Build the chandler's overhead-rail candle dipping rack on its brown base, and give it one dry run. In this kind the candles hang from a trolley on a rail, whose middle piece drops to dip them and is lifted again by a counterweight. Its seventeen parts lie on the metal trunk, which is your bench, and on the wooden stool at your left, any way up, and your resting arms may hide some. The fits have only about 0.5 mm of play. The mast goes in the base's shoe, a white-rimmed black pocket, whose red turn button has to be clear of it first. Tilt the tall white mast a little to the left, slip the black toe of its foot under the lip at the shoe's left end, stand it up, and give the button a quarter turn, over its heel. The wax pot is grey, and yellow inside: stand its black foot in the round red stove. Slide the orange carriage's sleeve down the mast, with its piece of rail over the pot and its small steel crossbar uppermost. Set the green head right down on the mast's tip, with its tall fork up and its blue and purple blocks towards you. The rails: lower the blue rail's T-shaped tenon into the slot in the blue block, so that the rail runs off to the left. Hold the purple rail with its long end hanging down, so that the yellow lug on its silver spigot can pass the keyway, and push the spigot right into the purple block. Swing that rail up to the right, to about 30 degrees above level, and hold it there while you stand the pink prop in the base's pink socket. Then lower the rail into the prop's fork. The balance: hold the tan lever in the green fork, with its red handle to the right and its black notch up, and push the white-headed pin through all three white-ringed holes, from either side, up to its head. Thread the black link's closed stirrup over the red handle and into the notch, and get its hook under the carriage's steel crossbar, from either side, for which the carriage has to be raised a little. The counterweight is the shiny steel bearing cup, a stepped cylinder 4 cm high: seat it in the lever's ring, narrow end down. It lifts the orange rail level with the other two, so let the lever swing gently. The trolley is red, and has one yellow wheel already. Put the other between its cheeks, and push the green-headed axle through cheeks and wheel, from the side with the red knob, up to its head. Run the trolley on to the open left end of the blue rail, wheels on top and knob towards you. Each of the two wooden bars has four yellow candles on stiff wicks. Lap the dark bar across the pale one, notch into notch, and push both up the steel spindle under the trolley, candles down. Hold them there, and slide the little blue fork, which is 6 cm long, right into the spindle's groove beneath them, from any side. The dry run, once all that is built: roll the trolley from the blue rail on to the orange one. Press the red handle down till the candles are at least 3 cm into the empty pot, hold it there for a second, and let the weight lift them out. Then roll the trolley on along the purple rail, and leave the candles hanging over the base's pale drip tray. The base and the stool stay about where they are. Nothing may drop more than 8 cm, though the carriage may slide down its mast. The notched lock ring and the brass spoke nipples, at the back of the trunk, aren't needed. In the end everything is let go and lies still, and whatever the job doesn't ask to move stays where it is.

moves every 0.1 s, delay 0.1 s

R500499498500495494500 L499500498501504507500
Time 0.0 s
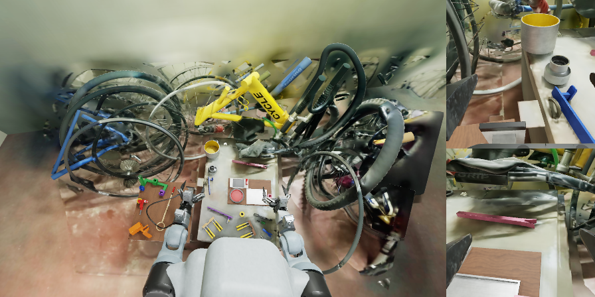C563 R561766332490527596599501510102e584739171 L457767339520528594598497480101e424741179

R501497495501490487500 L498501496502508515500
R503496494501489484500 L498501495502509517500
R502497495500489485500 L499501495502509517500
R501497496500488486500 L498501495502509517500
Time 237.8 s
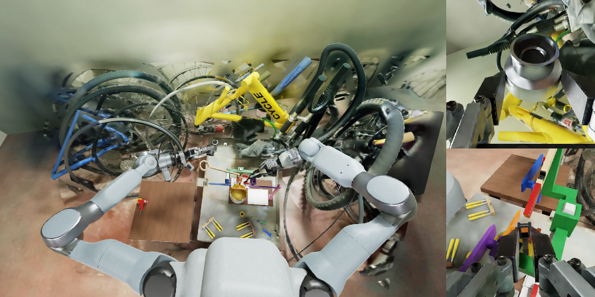C563 R527735331417550477467489594012e619647281 L483715361593515533476593526050e371671263

L501478495517506500490e501495501
L501477494517506500490e501494501
L501479492518506500490
L501480491518506500490
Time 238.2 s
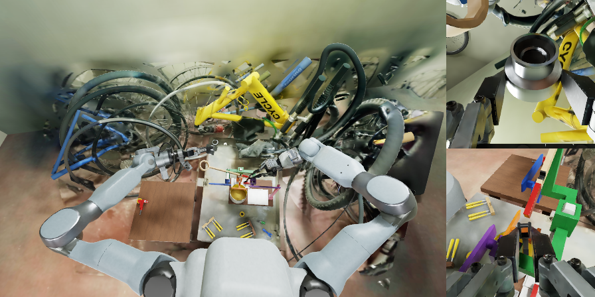C563 R527735331417550477467489594012e619647281 L484707358596508527479583551050e371670263

L501481491517506500490
L500480491518506500490
L499483489518506500490
L499485488518505499490
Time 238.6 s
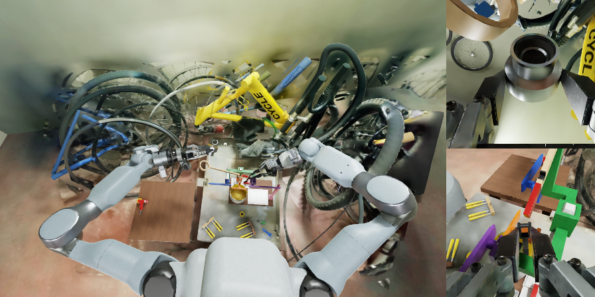C563 R527735331417550477467489594012e619647281 L485699352598502518485564575050e371669263

L498488487517505499490
L498491486517505500490
L497495486517505500490
L496496485517505500490
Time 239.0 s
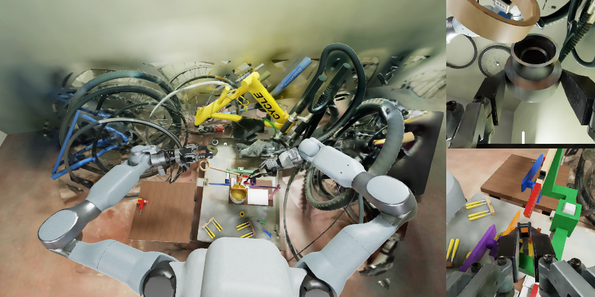C563 R527735331417550477467489594012e619647281 L485696347599499511490546589050e370670262

L496499485517505500490
L496499485518505500490
L496501485516504501490
L496500488513503500490
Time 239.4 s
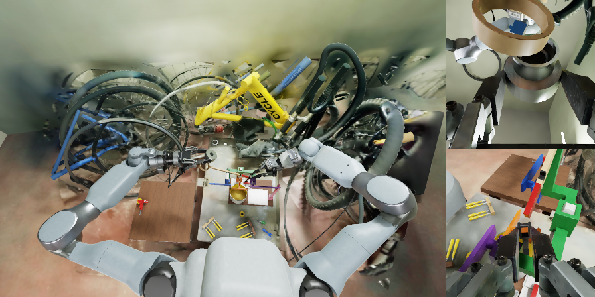C563 R527735331417550477467489594012e619647281 L484696341600498503497521598050e370670261

L498500489510503500490
L499501493506502500490
L498500494505501500490
L498501493507502500490
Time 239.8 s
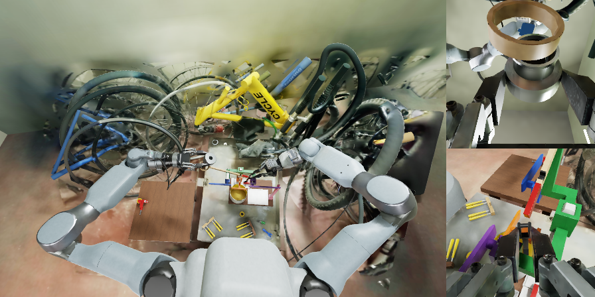C563 R527735331417550477467489594012e619647281 L483696337600498500500508600050e370671260

L498501492508502500490
L498501493507502500490
L497501493506502500490
L498501496503501500490
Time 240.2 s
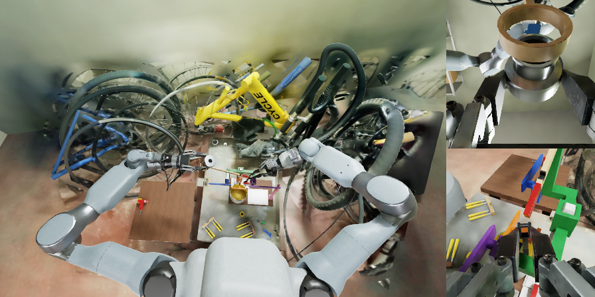C563 R527735331417550477467489594012e619647281 L482696334600499496503497600050e369671260

hold
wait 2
R499499500
R497498500500501501490
R496497500e508508495
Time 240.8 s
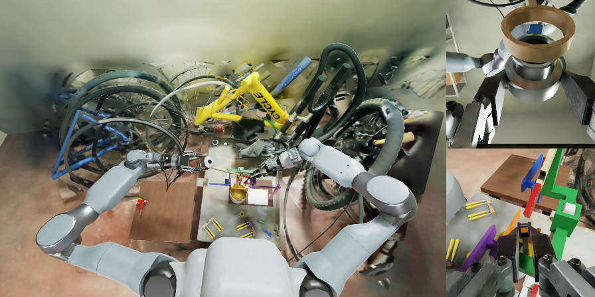C563 R527735332416550477467489594012e619648281 L482696334600499496504496600050e369671259

R495497499e509510494
R494496498
R494496497501500501490
R497497497500501501490
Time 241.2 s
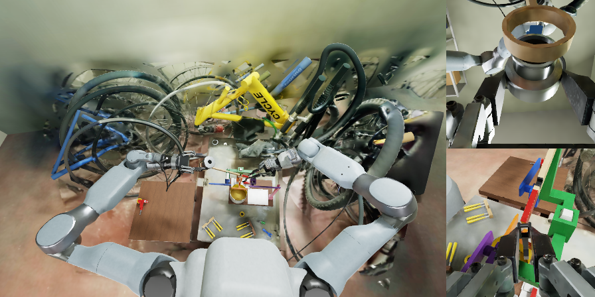C563 R525734331416549478468488594012e621650279 L482696334600499496504496600050e369671259

R498497496500502501490
R498498497499505500490e512505488
R499499497498507500490e514506485
R498498497498508502490
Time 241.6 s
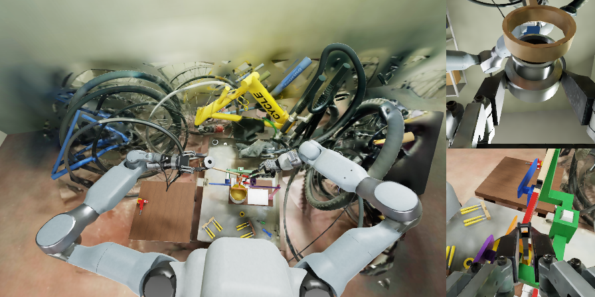C563 R525734331415549482474489596012e624651276 L482696334600499496504496600050e369671259

R498499497498508501490
R499499497498508500490
R498498497499508501490
R498499497498508501490
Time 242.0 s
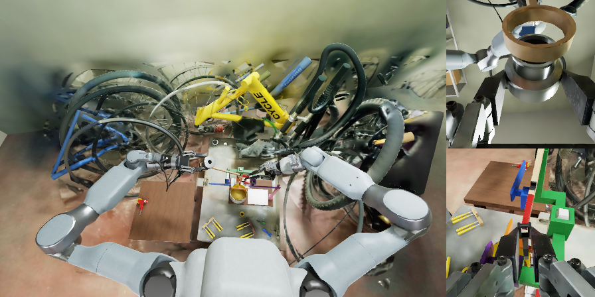C563 R524734331412548492486491599012e628651270 L482696334600499496504496600050e369671259

R499499496498508501490
R498498497498508501490
R498499497498508501490
R498498498498508501490
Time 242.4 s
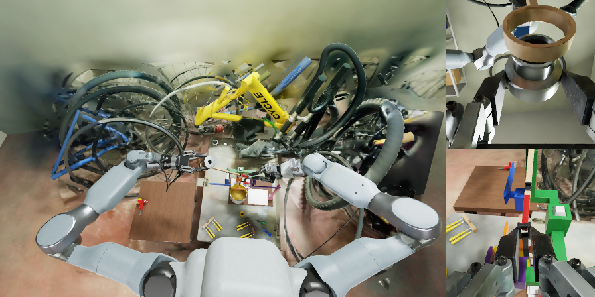C563 R524734331412547502499493600012e632652265 L482696334600499496504496600050e369671259

R498498498498508501490
R497498499498507501490
R496498499498507500490
R498498499499504500490
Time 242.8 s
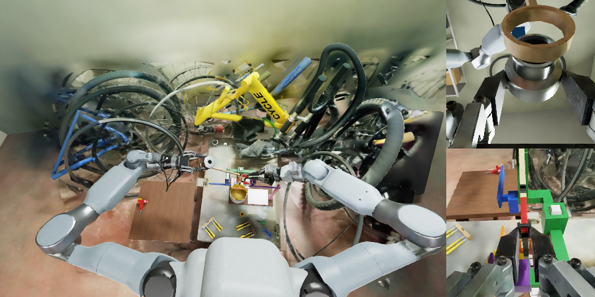C563 R523733332412546511511496599012e634652260 L482696334600499496504496600050e369671259

R498498497
hold
hold
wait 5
R500500500500499504490
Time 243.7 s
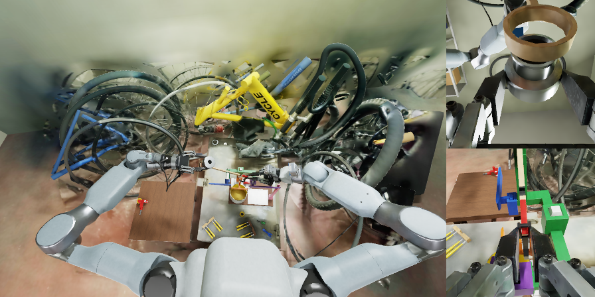C563 R523733331412546513513497599012e635653259 L482696334600499496504496600050e369671259

R500500500501498508490
R502502501501499507490
R501502501500499506490
R497499502500499501490
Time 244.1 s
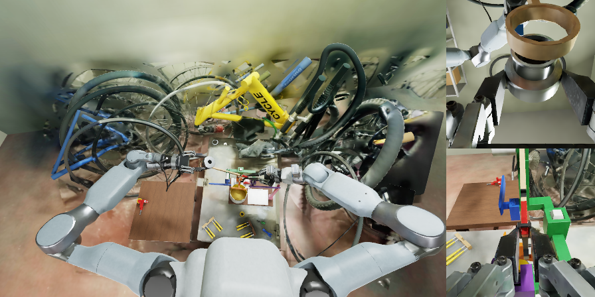C563 R523733331408538511511497599012e635655260 L482696334600499496504496600050e369671259

R495498502500500495490
R494496502500499495490
R494495500500499495490
R495497501500500493490
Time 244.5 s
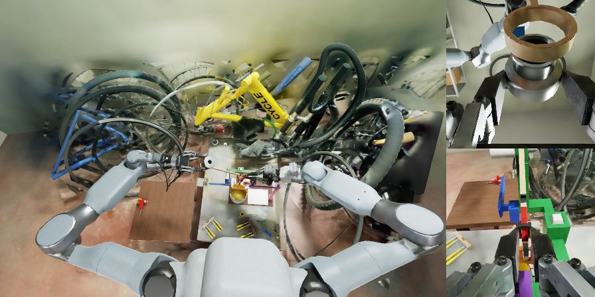C563 R521732331410542510510497599012e634653261 L482696334600499496504496600050e369671259

R493495500500500492490
R495496500500500495490
R495496500500499495490
R495498500499500492490
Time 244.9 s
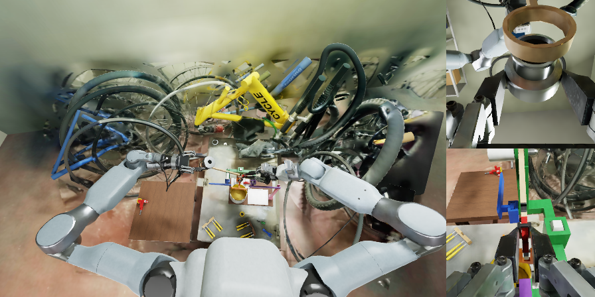C563 R519731332414551510510497599012e632648262 L482696334600499496504496600050e369671259

R493495501500500492490
R493494500500500493490
R493495501500500493490
R493495500500499493490
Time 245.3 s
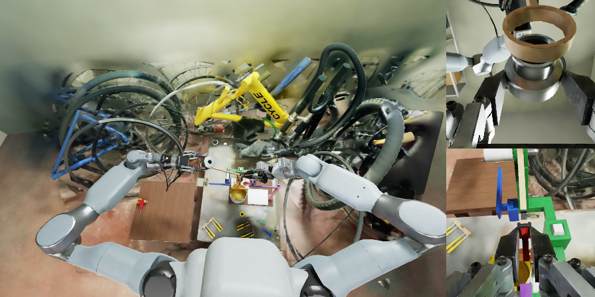C563 R517730332420559510511497599012e629644263 L482696334600499496504496600050e369671259

R493498501500499493490
R493501501500500493490
R495501500500500496490
R498499500
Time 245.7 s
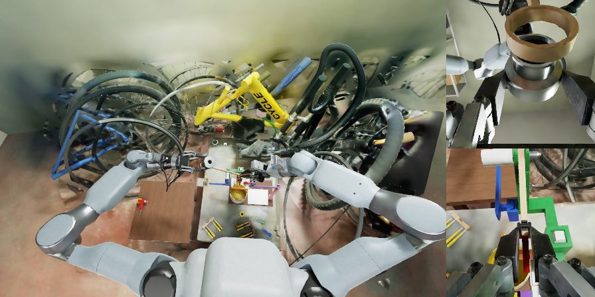C563 R515730332426566510510497599012e625639266 L482696334600499496504496600050e369671259

hold
hold
R500500501500500500514
R500500501500500500508
R500500501500500500505
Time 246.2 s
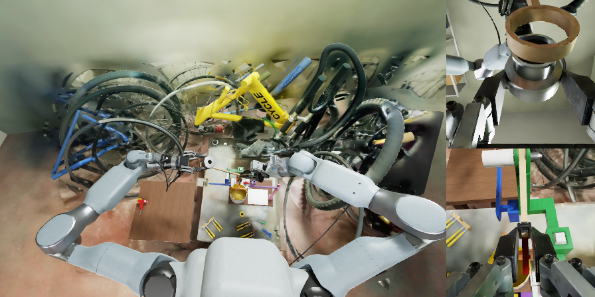C563 R515730332426566510510497599016e625639266 L482696334600499496504496600050e369671259

hold
hold
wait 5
R505502499501500506500
R510504498501500511500
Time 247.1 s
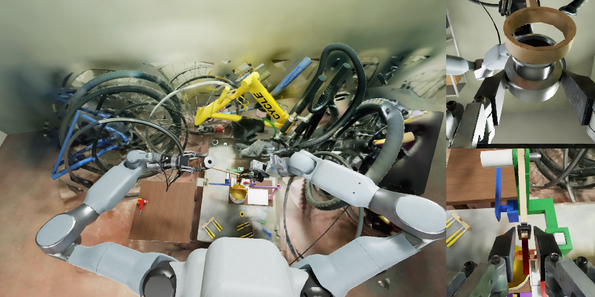C563 R514730332425565510510496599019e626639266 L482696334600499496504496600050e369671259

R511507499499501507500
R509505500500500507500
R508502500501500509500
R510506500500501508500
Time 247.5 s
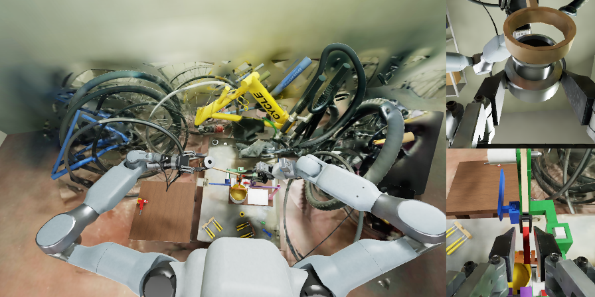C563 R518731332416553510510497599019e630646263 L482696334600499496504496600050e369671259

R505504499500501504500
R506504500500501504500
R506502499500500507500
R509505499500500508500
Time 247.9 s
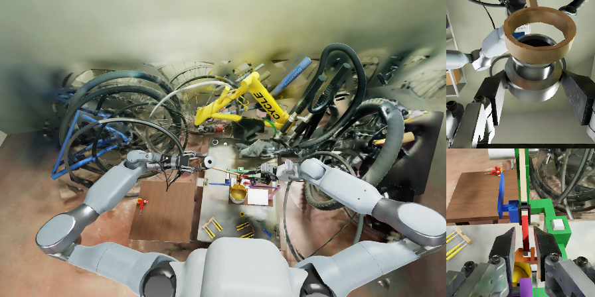C563 R520731331412547510510497599019e633651261 L482696334600499496504496600050e369671259

R508505500500501506500
R505504500
R501501500
R501500500500500500480
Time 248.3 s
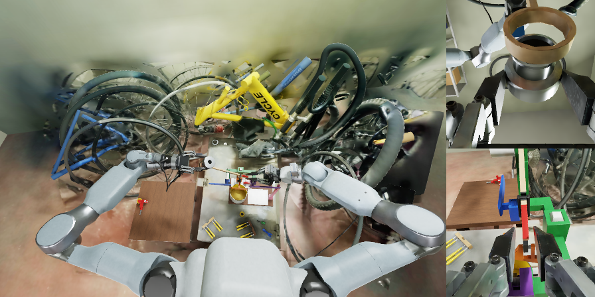C563 R522732331409541511511497599019e634654261 L482696334600499496504496600050e369671259

R501501500500500500480
R501501500500500500489
R500500500500500500495
R500500500500500500495
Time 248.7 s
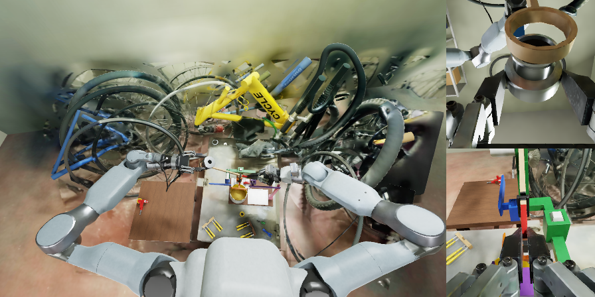C563 R522732331409540511511497599006e634654261 L482696334600499496504496600050e369671259

R500501500500500500495
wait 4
L500500501501500501490
L500501502
L500501502501500501490
L499502502501500502490
L499504501
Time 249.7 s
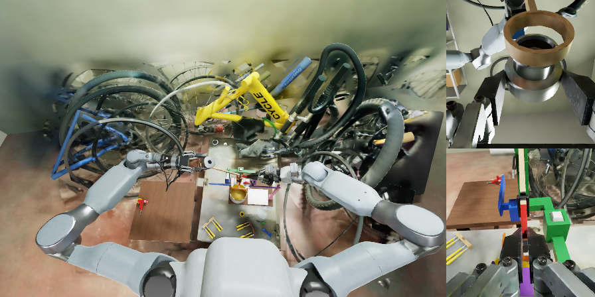C563 R522732331409540511511497599006e634654261 L482697334600500496504495600050e369671259

L498505502
L498506501
L497508501
L497508501
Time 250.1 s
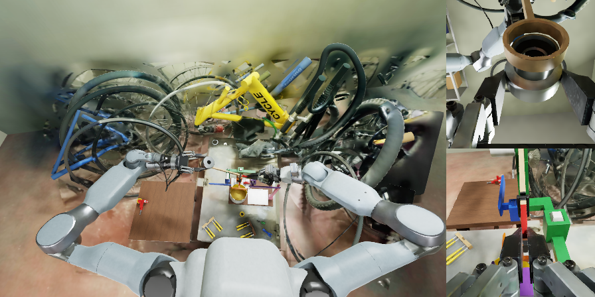C563 R522732331409540511511497599006e634654261 L481699334600501496504494600050e369671259

L497509501
L497508501
L497508501
L497508501
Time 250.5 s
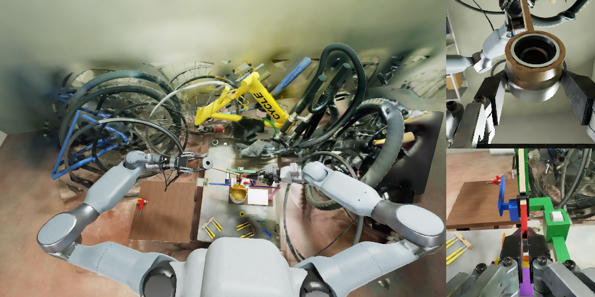C563 R522732331409540511511497599006e634654261 L479702335600501496504494600050e369672260

L499505500
L500502500
hold
hold
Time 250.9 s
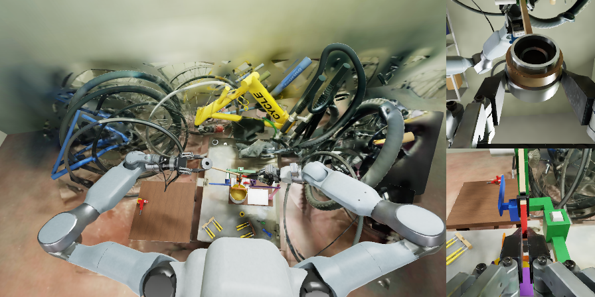C563 R522732331409540511511497599006e634654261 L479702335600501496504494600050e369672260

L500501500500501500520
L500501500500501500520
L501501501500500500517
L501502500500500501506
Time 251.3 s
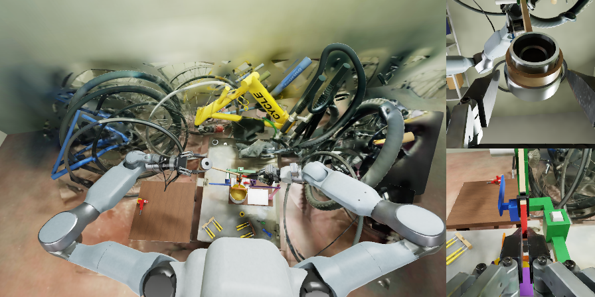C563 R522732331409540511511497599006e634654261 L479702335600501495505494600066e370672260

hold
hold
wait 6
L485499501499499499500
L470498502
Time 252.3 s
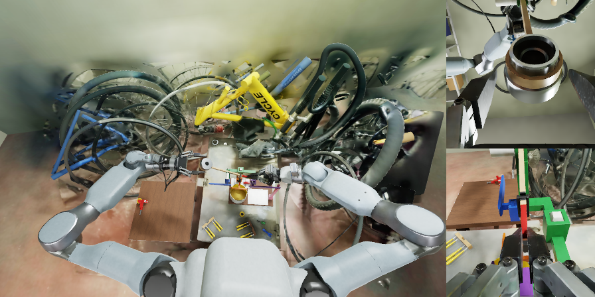C563 R522732331409540511511497599006e634654261 L478702334600501495505495600069e369672259

L475500505
R501498500500500498495 L476499503501497500500
R501496500500500496495 L469498498501497500500
R501497500 L475499501
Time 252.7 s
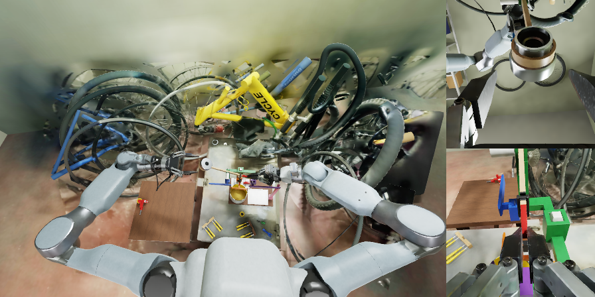C563 R522732331410542511511497599006e634654260 L468702334600501497503494600069e368673255

R501495499500500495495 L478501496499494500500
R502492499499500491495 L472502488498489500500
R501493499500500493495 L476501491499491499500
R502490499500500491495 L480506490496492498500
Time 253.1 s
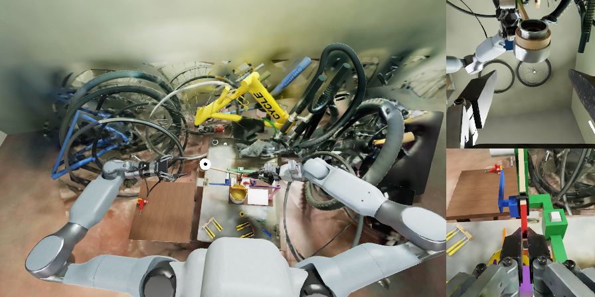C563 R523730331415551511510497599006e633649258 L456703332600501509491496600069e365677240

R503487498499501487495 L476512489492489498500
R502489499500500490494 L480511492493491498500
R501488499499500490494 L484512494491492498500
R501485499498500486494 L478517495488490497500
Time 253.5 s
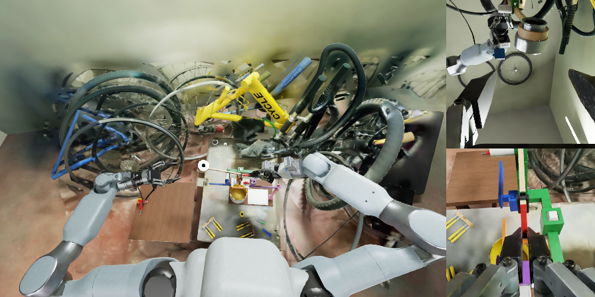C563 R524726331424564510511498599006e630641257 L449707329598500521479508597069e365681226

R501482500499500483494 L471522494486487497500
R500482500499500483494 L473522495485488498500
R499482500499500483494 L474522495485488498500
R498482501499500483494 L475522496485488499500
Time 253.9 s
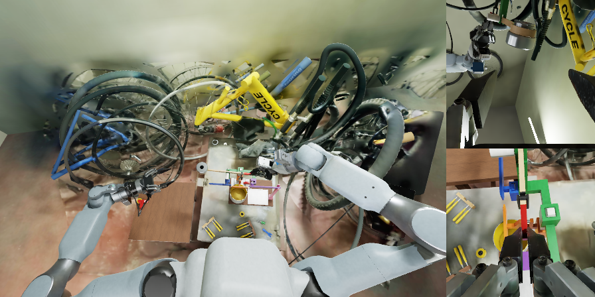C563 R525721330440580509511497599006e623630258 L439715328593503536464526590069e366683215

R498483501499500484494 L475522495485488499500
R497484501499500484494 L476521496486488499500
R497486501499500486494e457462500 L476522497486488498494
R497487501500500489494e455463497 L477522497485488498494
